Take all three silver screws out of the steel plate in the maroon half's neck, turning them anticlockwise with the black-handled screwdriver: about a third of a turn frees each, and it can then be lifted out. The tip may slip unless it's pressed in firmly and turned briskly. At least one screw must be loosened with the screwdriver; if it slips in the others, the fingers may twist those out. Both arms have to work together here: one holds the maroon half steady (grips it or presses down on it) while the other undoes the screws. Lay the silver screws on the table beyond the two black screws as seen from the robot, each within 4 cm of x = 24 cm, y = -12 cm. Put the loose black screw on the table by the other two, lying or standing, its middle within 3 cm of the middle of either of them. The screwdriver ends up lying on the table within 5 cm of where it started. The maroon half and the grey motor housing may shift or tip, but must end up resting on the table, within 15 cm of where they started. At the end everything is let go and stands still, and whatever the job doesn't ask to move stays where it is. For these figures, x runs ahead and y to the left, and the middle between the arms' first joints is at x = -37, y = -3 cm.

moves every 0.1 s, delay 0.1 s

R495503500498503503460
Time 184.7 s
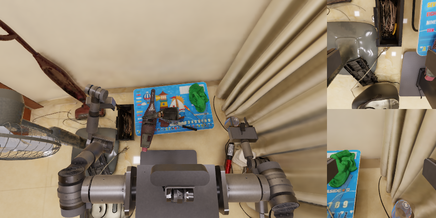C571 R625793338501536593600497500080e632769186 L414794350501600498600499501081e406770293

R490505499496506506460 L499501498
R480509500492514512481 L499501499
R471514500489520518500
R462513501488524523500
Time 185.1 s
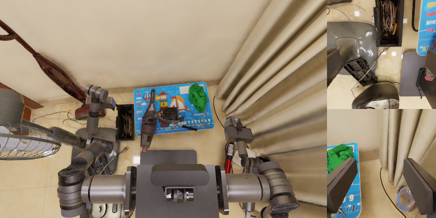C571 R618799336511549587598510482042e604771192 L414795350501600498600499501081e406770293

R460516501486526523500
R457515502487526524500
R454516502486526525500e483510542
R459513504486524520500e504521547
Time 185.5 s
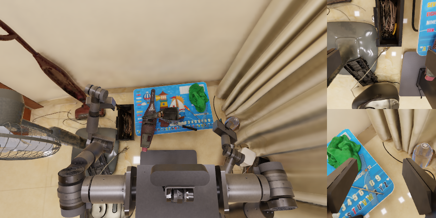C571 R604808334521571567578530444041e568768207 L414795350501600498600499501081e406770293

R461512507487523519500
R461513507487522520500
R460514506487523521500e504511554
R461515506487524521500e506508552
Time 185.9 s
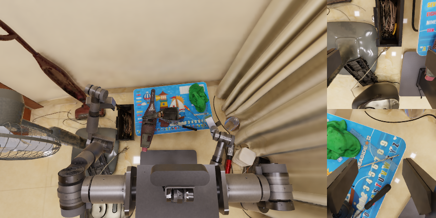C571 R587816334516590540540531414041e567774228 L414795350501600498600499501081e406770293

R464516505486524520500
R463517504486524521500
R461518503486524522500e504499535
R466525502487520518500e506501525
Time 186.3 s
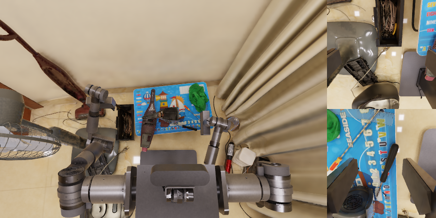C571 R569824334495599516495516401041e567775246 L414795350501600498600499501081e406770293

R471531503489517515500
R475539502494509508500
R479546502498502502500e515509498
R487534498e522513498
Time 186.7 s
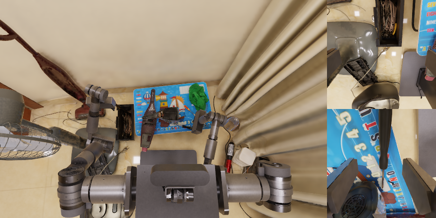C571 R556839336479598507475501403041e568774252 L414795350501600498600499501081e406770293

R499523498
R500510500
R499502499e505503500
Re505503500
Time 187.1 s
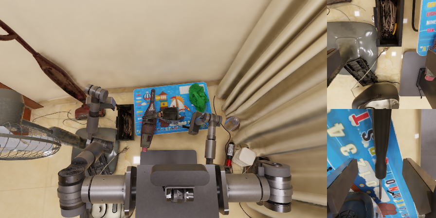C571 R554847335480598506475500403041e573777252 L414795350501600498600499501081e406770293

R502501499
hold
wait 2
R501506499
R501512499
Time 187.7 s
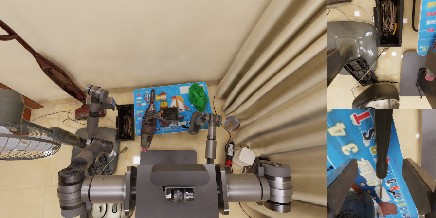C571 R554847336480598506475501403041e575778252 L414795350501600498600499501081e406770293

R502518498e519509499
R502522497500501499500e525511499
R506520498
R503514499
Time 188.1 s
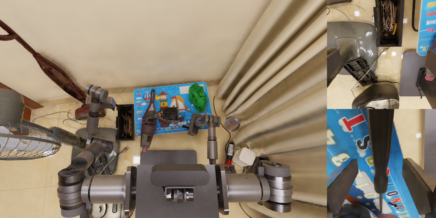C571 R554856335481598506473501404041e581781252 L414795350501600498600499501081e406770293

R501507500e511504502
R500502499e510504502
R503501500
hold
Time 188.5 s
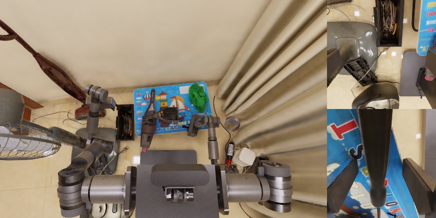C571 R554858335480598506474501404041e584782252 L414795350501600498600499501081e406770293

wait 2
R500500500500500500495
R500500500500500500495
R500500500500500500489
R500500500500500500489
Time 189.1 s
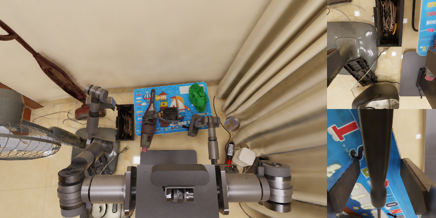C571 R555858335481598506474501404034e584782252 L414795350501600498600499501081e406770293

R500500500500500500489
R500500500500500500489
R500500500500500500489
R500500500500500500490
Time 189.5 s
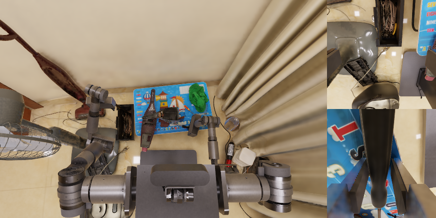C571 R555858335481598506474501404018e584782252 L414795350501600498600499501081e406770293

R500500500500500501492
R500500500500500500495
R501500500500500500495
R499500500500500501505
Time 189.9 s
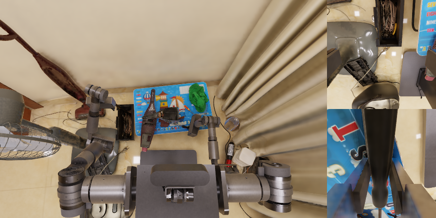C571 R555858335480598506474501404016e584782252 L414795350501600498600499501081e406770293

hold
hold
hold
R500493497 L500500500500500500460
R500485495 L500500499500500500460
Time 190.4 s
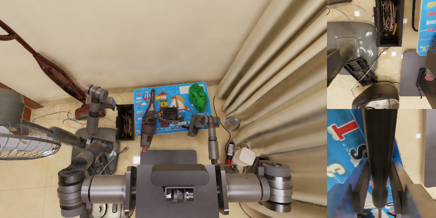C571 R555857334480598506474501404016e584782251 L414795350501600498600499501070e406770293

R498471493502498498500 L500500500500500500475
R495458490504496497500e509505493 L499500500500500500489
R488461495512486492500e517508488 L506498500500499500495
R488469501521476485500 L512498501500498500500e500498503
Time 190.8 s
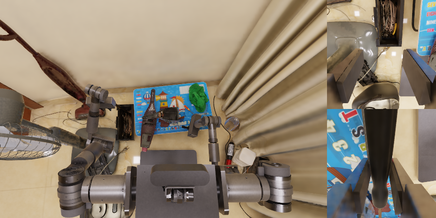C571 R553843331484598510480507402016e585783248 L414795350501600498600499501036e406770293

R482470501522474484500 L527495502501496500500e510498506
R480470500521474485500 L536492502501494501500
R480469501522474485500e523507494 L550490503501493500500
R481470501522475484500e527508498 L557488504501492499500
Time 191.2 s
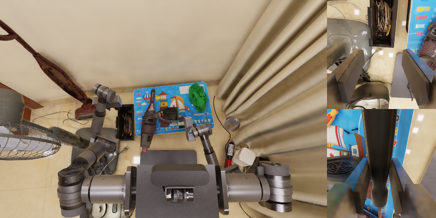C571 R545830332497592538522538410016e591786242 L426792351500600499600500510036e413769296

R480472500522474484500 L559488504500492499500
R479472501522474485500 L559488504501492500500e532489512
R478476501522475484500 L559488503501492500500e527488511
R476480502522475484500 L555488502501492500500
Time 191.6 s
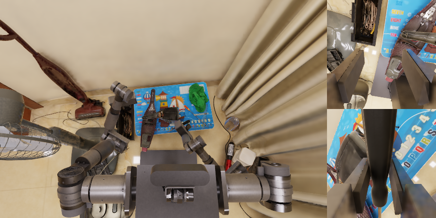C571 R537818333496575566563554444016e602789242 L450788353500600499597500525036e430765300

R473484502521474484500 L556488494501491500500
R473487502521475484500 L557488486500490499500
R472489502522475484500e522501503 L556489479500489499500e530493497
R472490503522474484500e521500500 L554490475500488499500e521493499
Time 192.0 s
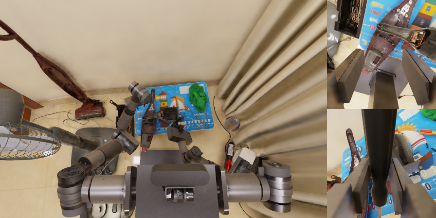C571 R524809334481551584588547492016e613789247 L473782350500600501591499541036e445761301

R473493501521475484500 L548491475500489500500
R473493502521476484500 L550490474500488500500
R474492503520477485500e518498511 L544498479500493500500e502489511
R476491504519478486500e515498506 L537505484e500491510
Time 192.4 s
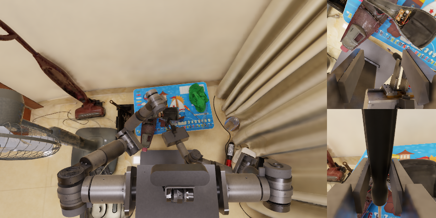C571 R510805335456529585590519540016e622789252 L495779339501600499582500557036e452758302

R486497502512486491500 L524507489
R493498503508492495500 L513505494
R496498502504496498500e501500497 L506503497e496497505
Re497502491 L502500499e494497506
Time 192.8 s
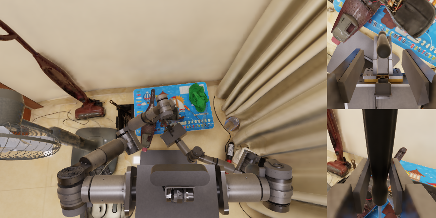C571 R504802335443520579581500558016e626788255 L505782334501600500582500557036e452755304

R502502500 L498500502
hold
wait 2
L500505501
L499510502
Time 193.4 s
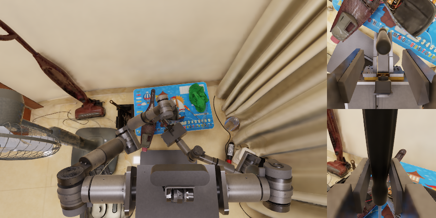C571 R504802336443520579581499559016e626788253 L505782335501600500582499557036e450755305

L498518502e481502507
L498524502e477503507
L494525504
L497525501
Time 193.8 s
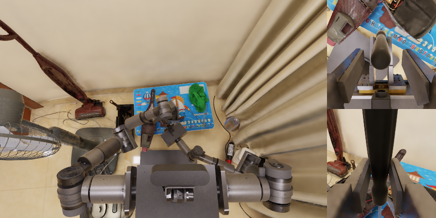C571 R504802336443520579581499559016e626788253 L505790335501600500582499557036e445756306

L498520499
L498514499
L499507500
L499502500
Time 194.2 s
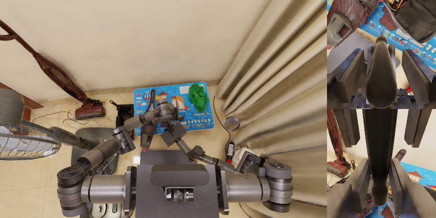C571 R504802336443520579581499559016e626788253 L505797336501600500582500557036e443759305

hold
hold
L500500500501499500465
L500501500501499500465
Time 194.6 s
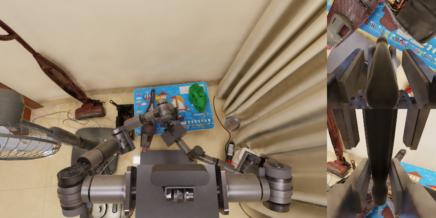C571 R504802336443520579581499559016e626788253 L505797336501600500582500557027e443759305

L501501499500500500484
L500500499500500500484
L500500500500500500484
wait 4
R500500500500500500519
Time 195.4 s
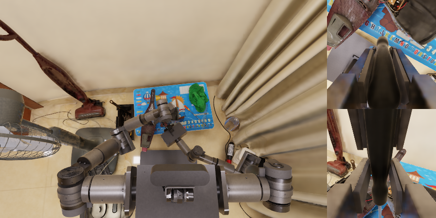C571 R504803336443520579581499559016e626788253 L504797336500600501582499558018e442759305

R500500500500500500519
R500500500500500500505
hold
hold
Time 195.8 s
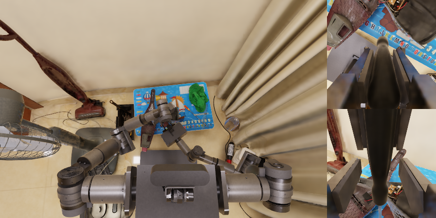C571 R504803336443520579581499559035e626788253 L504797336500600500582499558018e442759305

hold
R502499496
R505498493
R511497484e505502467
R517496477e509501454
R525510475500493492500 L499493501
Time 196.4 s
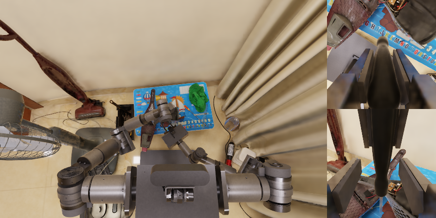C571 R507801331442520579581499559035e630788248 L504797336500600500582499558018e443759305

R528519476502485483500 L499486502
R534524484505480478500e563478540 L495472506
R534528486505476475500e560470548 L492460509500502499490
R533530493505477475500 L493472512501520499490e486476525
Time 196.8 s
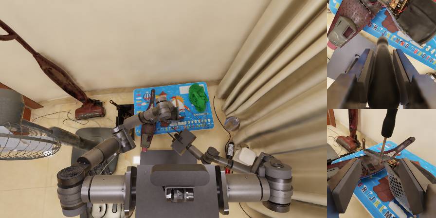C571 R518810319431535563560478577035e648782254 L502790337500600500582500557018e442756308

R529529499506476475500 L492487513501538499490e476475527
R518521505506476475500e515480533 L484495518502541501490
R510514508505478476500e499487532 L484498519501540501490
R504509509505477477500 L483499518501541501490
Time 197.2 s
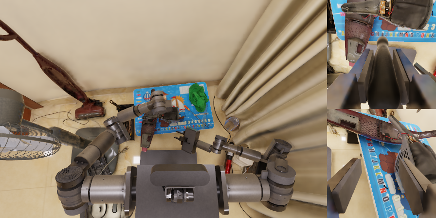C571 R528823316430562537508455589035e659771276 L499784342501600499600499496018e434746317

R501509510505476477500 L483499518501541501490e483490509
R499508512505476476500e469493540 L483501517501541501490e487494505
R497508510504477476500e460495538 L487502515500541500490
R495508510504477477500 L485502519499541501490
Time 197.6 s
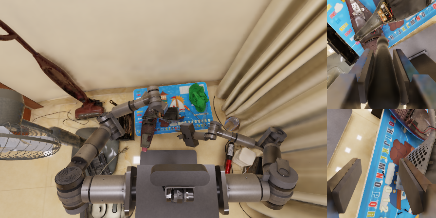C571 R530828319445581520463455582035e650767291 L493784348501600500581499441018e428742321

R493508511505475477500 L484503522499541502490e493491505
R494509512505475476500e444497525 L484504523498541502490e498496502
R493509510505476477500e440500516 L489507520497540501490
R491509507504476477500 L489507521498540501490
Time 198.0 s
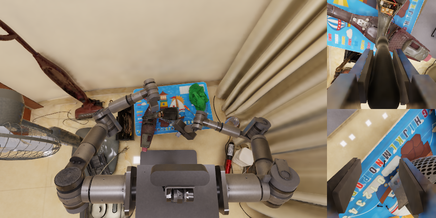C571 R530833324474596511422472556035e629764303 L487786357498600497526498404018e424737323

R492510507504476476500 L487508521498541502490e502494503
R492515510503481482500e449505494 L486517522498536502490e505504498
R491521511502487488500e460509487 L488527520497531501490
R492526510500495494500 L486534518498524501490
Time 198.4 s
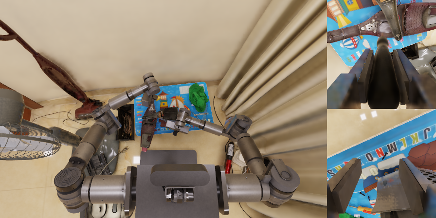C571 R528839330501599514404497527035e607764305 L482792366494600496466495406018e424735325

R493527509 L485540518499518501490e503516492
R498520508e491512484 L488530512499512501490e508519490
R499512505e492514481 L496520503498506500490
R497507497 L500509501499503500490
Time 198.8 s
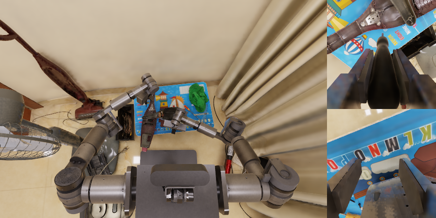C571 R527848334505599515403501524035e600767300 L477806372492600496444492418018e424739323

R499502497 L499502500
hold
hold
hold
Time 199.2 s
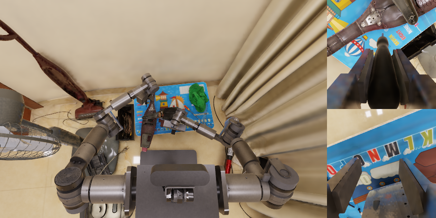C571 R527850334505599514403501525035e599769298 L476807373492600496443492418018e425739322

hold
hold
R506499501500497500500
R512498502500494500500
